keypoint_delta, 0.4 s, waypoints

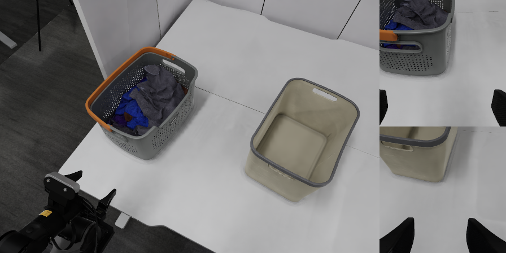R 303 628 31, 21 70 68, 94 5 -35, 50. L -246 687 237, 39 51 77, 88 3 -47, 100. Camera 942, 0 86 52, 100 0 0

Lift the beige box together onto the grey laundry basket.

R497464674529514490527507464
